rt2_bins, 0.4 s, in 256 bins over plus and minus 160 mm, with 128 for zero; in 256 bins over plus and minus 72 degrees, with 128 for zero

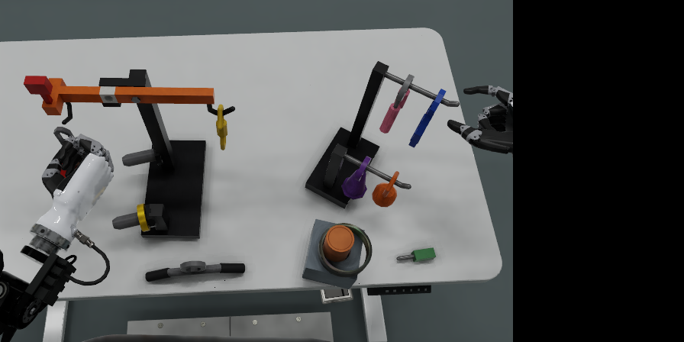R 471 -390 265, 57 79 21, 82 -58 -2, 61, tips -69 103 189, -73 183 203, -73 119 151, -92 124 140, -112 128 130. L 474 222 207, 82 39 -42, 43 -90 0, 24, tips 49 114 185, 52 176 195, 53 127 144, 74 131 135, 95 135 126. Camera 82 -48 894, 44 -3 -90, -7 -100 0

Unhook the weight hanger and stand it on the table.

0 128 128 128 128 128 128 71 128 128 128 128 128 128 128 128 128 128 128 128 128 128 128 114 109 130 128 129 124 255 128 128 128 128 128 128 128 128 128 128 128 128 128 128 128
